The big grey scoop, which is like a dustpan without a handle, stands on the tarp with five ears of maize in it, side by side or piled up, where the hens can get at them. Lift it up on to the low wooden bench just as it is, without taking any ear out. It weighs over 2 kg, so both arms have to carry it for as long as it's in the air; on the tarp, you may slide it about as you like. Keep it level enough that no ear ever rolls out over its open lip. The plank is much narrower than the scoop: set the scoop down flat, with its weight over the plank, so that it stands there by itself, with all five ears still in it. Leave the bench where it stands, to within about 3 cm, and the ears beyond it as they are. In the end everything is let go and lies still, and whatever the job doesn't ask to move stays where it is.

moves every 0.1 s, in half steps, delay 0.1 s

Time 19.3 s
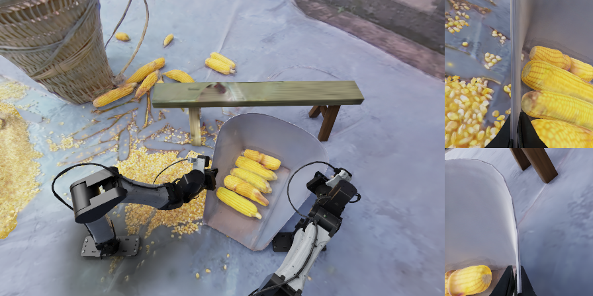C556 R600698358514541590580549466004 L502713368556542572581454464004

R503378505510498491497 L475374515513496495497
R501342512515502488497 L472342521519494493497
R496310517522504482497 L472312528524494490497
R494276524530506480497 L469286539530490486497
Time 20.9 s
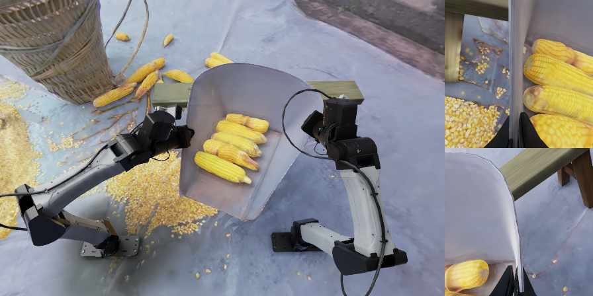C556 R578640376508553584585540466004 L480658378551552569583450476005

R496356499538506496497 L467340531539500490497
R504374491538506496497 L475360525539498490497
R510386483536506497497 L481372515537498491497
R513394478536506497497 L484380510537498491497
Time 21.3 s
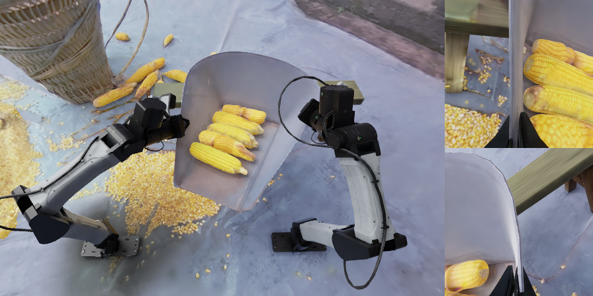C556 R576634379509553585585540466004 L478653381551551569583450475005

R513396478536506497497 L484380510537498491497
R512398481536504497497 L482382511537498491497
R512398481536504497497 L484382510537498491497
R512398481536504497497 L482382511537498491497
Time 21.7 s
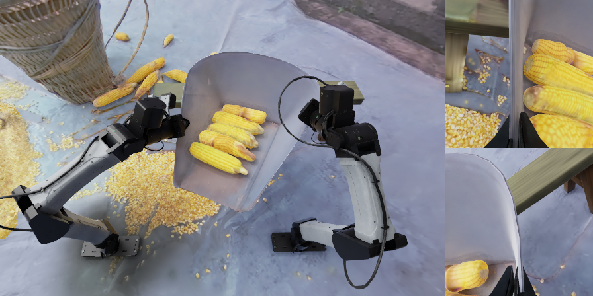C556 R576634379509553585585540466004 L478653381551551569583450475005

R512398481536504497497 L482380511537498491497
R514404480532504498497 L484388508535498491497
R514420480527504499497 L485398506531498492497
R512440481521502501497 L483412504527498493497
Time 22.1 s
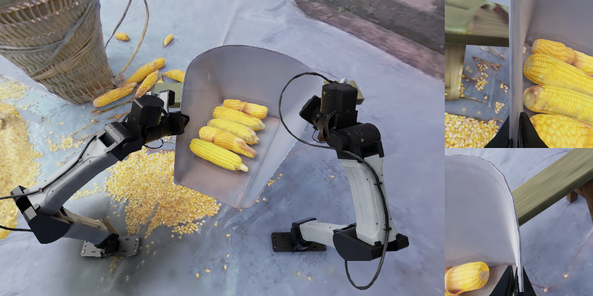C556 R576627378511545589586541469004 L478647382553545572582450471004

R511462485515502502497 L482428502522496497497
R511480487507504502497 L484446500516496498497
R512492489 L485460498512498497497
R509498494 L487472497508498498497
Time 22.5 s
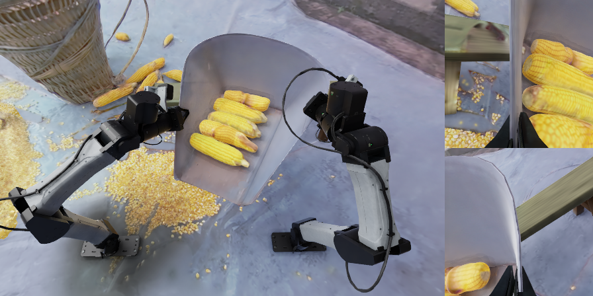C556 R576621377510538592586544473004 L479641382554540574581452467004

R507506496 L485480500506496499497
R505506497 L485480500505496497497
R503506497 L485482500505496497497
R502504500 L485482500505496497497
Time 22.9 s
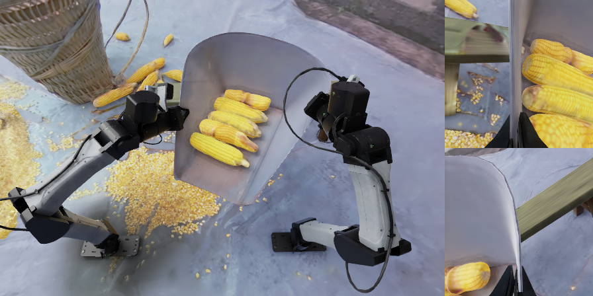C556 R576621377510538592586544472004 L479641382554540574581452467004

R502504501 L485482500505496497497
R502504501 L488486501503496497497
R502504501 L488490503501496498497
R505506503 L491494504501494498497
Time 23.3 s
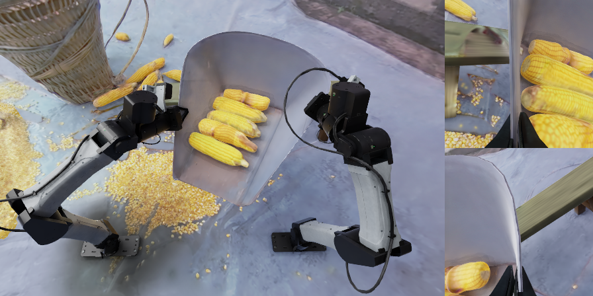C556 R576621376509538592585545473004 L478639381555539574581453465004

R505506503 L493494504501494498498
R505506503 L493496504
R502506514 L492496517
R501504527 L488496528
R497504546 L487494547500496498498
R493504564 L485496564
R496504582 L487498586
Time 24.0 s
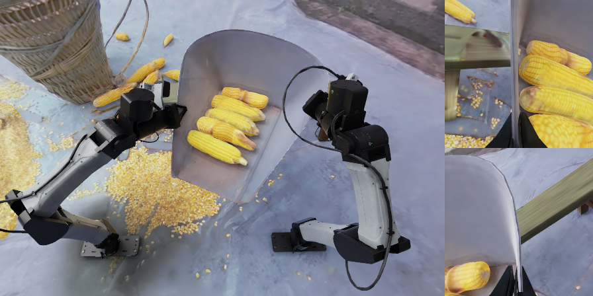C556 R573621381507538592585546474004 L476637384555537575581453465004

R500508589495504495497 L494506598494496500498
R501510603495506495497 L496510613492498500498
R497510612495506495497 L494512621492500500498
R496512621494504493497 L492514630493500498498
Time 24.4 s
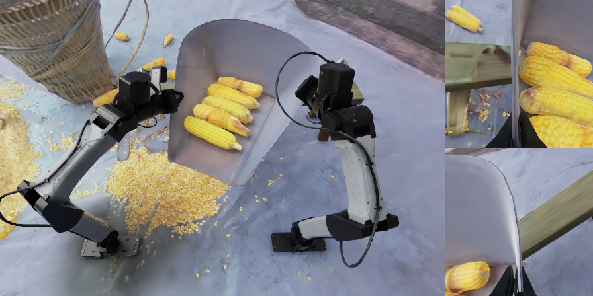C556 R571621396507539592584547473004 L473636400553538576582453466004

R494514623494504493497 L492518632493500498498
R494518623494504493497 L494524631491500496498
R494522621497502495497 L494526631491500496498
R495532617497502495497 L495536627491500496498
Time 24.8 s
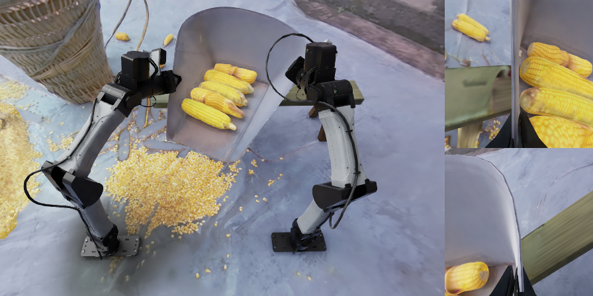C556 R567622416508540591583547472004 L469636420552539576583454467004

R496538614494502493497 L498546624490502494498
R496552600494502493497 L502562605490502492498
R499564585494502493497 L504572588490502492498
R504568555492502494497 L508574558488502493498
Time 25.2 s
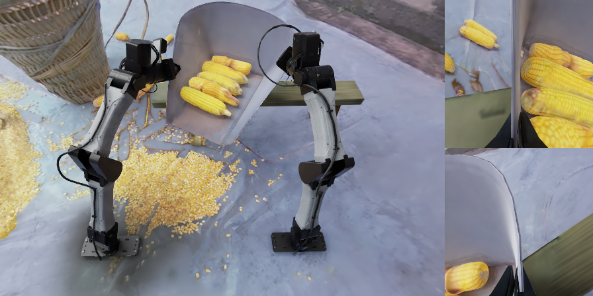C556 R565628433508542591583547471004 L466642437551541576584455469004

R509566535492502494497 L514568540488504493498
R512566522492500494497 L517568525488504493498
R516564506490502494497 L523572517485506491498
R525556492488504493497 L530570505483508490497
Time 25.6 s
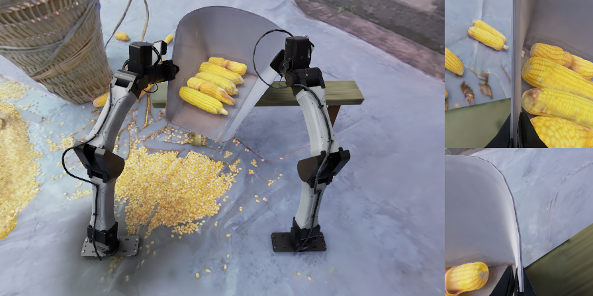C556 R563638440507542590583548471004 L464650443548543576585457471004

R523542484490504492497 L530554497485508489497
R521540484490502492497 L527548491485506491497
R517540485488500495497 L522542488483504492497
R514540488486500495497 L519538485484504494497
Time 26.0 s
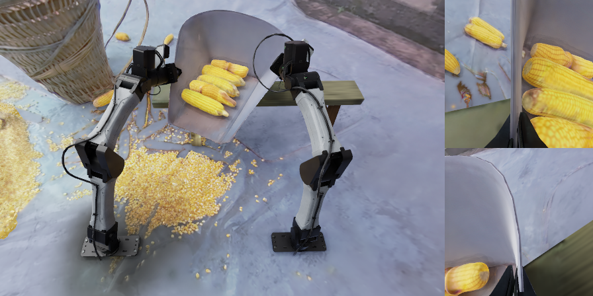C556 R564638440509540591583548471004 L466652444550541576584456468004

R514540488486500495497 L519538487483504492497
R514538488486500495497 L519540487483504492497
R514538488486500495497 L519540487483504492497
R514540488486500495497 L519536487484504494497
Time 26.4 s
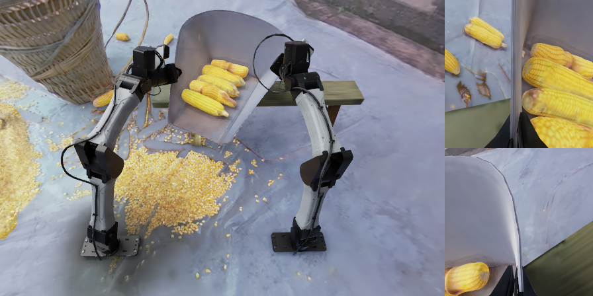C556 R564638440509540591583547471004 L466652444550541576584455469004

R514540488487500497497 L518534489484504494497
R512540491487500497497 L516532492486504495497
R511540495487500497497 L513530493486504495497
R508538498487500497497 L511528495489502497497
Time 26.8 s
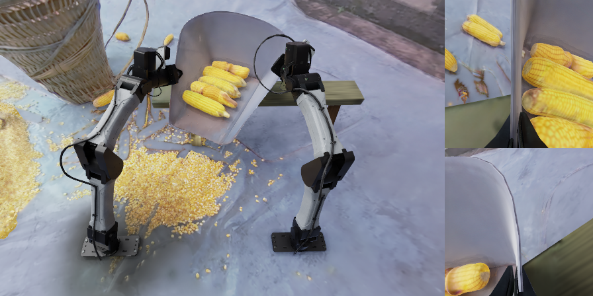C556 R565638439509540591583547471004 L467653443551541575583454469004

R506540499487500499497 L510526498489502497497
R504538501487500499497 L508524498491502498497
R504540501487500499497 L506520500491500498497
R503538503488500501497 L504518501493500498497
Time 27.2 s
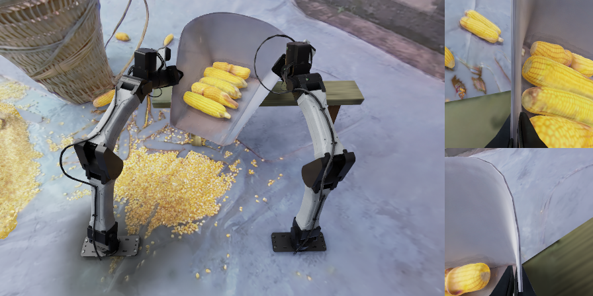C556 R565637438509540591584546471004 L467654442552542574583453469004

R503540503488500501497 L503516503
R503540503488500501497 L503514503
R503540503488500501497 L503514503
R503530503488500501527 L503514503496500499527
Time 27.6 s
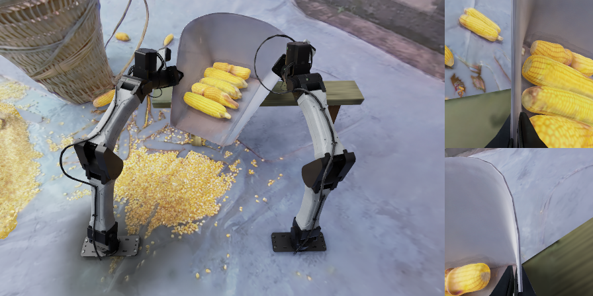C556 R566637438510540591584546471004 L468654442552543574582452469004

R503520503488500501527 L503512503496500499527
R501510496488500503536 L499500494498504500536
R480508495491494504520 L496488483501508504520
R469512485487490505529 L481472468501510504529
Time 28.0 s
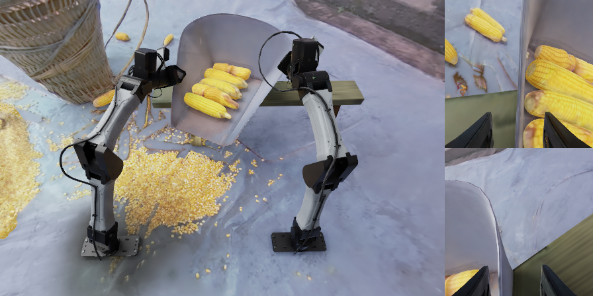C556 R571631434515539591583544467048 L466654442550543575583450474049

R466506473487488507520 L473458457501510504520
R463492460490488509519 L464454447501510504519
R461484450492488508511 L465458445501512504511
R460488455492488508505 L472472445499516504505
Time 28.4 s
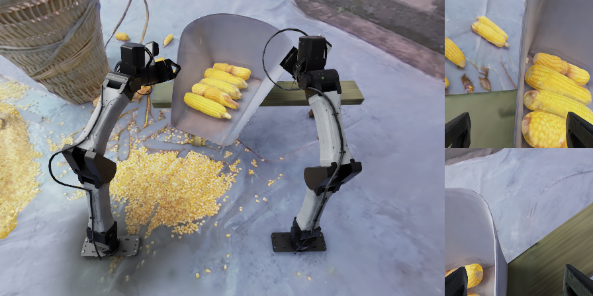C556 R574624424517541590583542465078 L457641435547540578583450476079

R453498462490486511500 L477492450496516507500
R450516482488486509500 L489512464492518508500
R449528494486486510500 L497524474492518510500
R448542513486486510500 L507532488494518510500
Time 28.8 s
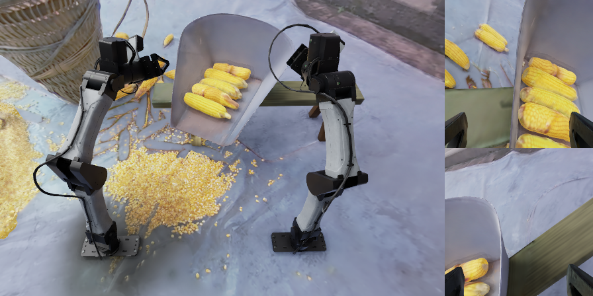C556 R574616413517538591584543466078 L451634428547540578583449476079

R450548523486486510500 L515530494496518509500
R450552529486486510500 L517532496496518509500
R448556532484486510500 L518536498496518509500
R449558534484486510500 L516536500496516509500
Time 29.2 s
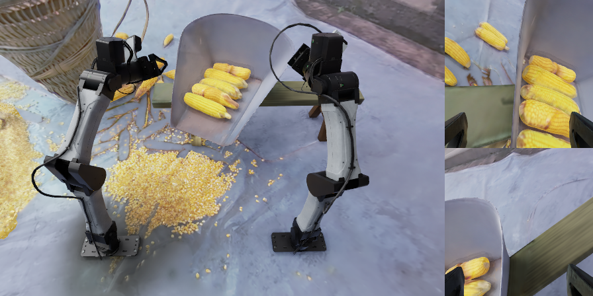C556 R574614412518538591584543466078 L451633427548540578583449476079

R447558534484486510500 L516536500496516509500
R453558535484486508500 L515530500496514507500
R465554532485490506500 L511526501495510505500
R477544524486492503500 L508522506497506503500
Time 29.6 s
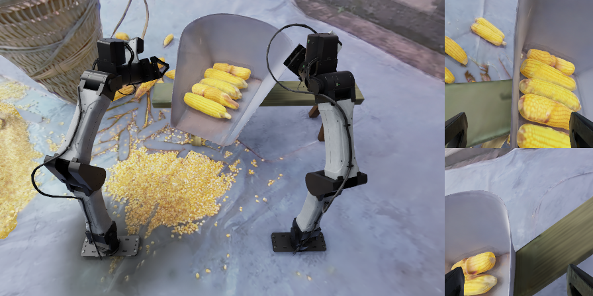C556 R569619415513541590583545468078 L452635426551542575582451471079

R488524511492496502500 L504518509
R496504501 L502518510
R500494498 L501514510
R501494498 L501514510
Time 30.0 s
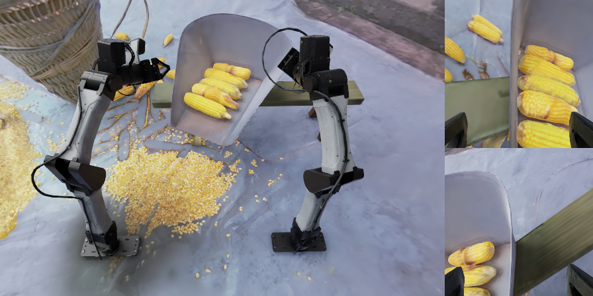C556 R567622417510545589583545468078 L453636426552542574582452470079

R503494497 L500510508
R503494497 L499504504
R503494497
R503494497
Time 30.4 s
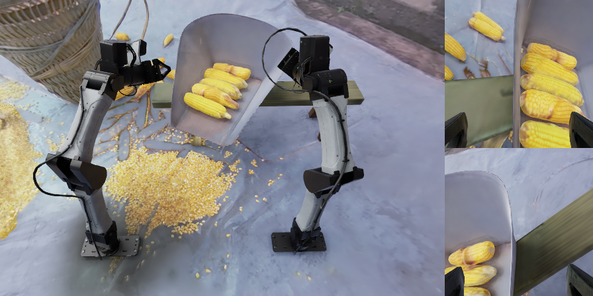C556 R567622417510545589583545468078 L453638427552544573582451470079

R503494497
R503494497
R503494497
R503494497
R501494498
R501494498
R501494498
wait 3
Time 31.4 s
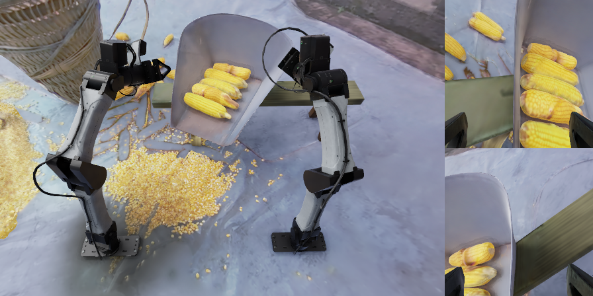C556 R568622416510545589583545468078 L453638427552544573582451470079

hold
hold
hold
hold
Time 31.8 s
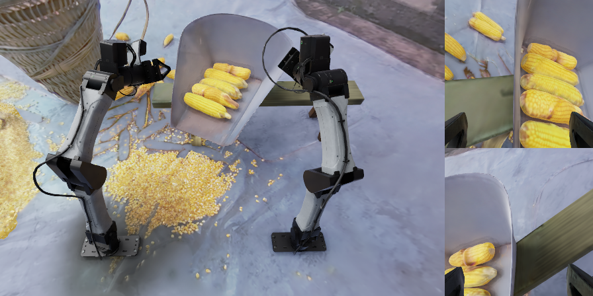C556 R568622416510545589583545468078 L453638427552544573582451470079

hold
hold
hold
hold
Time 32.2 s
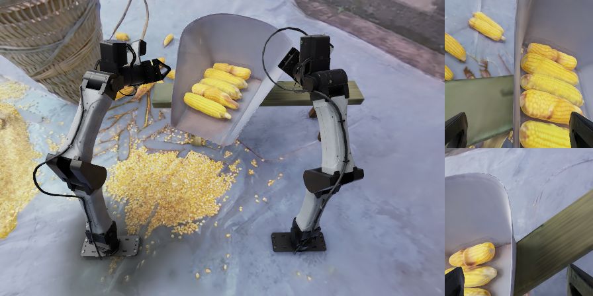C556 R567622416510545589583545468078 L453638427552544573582451471079

hold
hold
hold
hold
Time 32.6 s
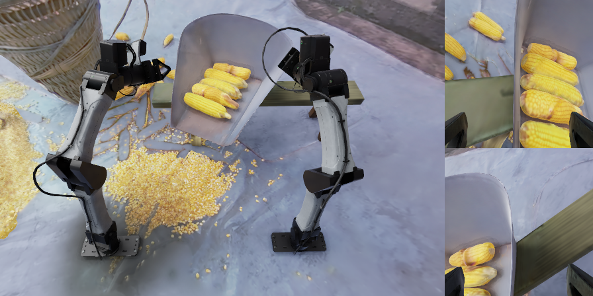C556 R567622416510545589583545468078 L453638427552544573582451471079

done
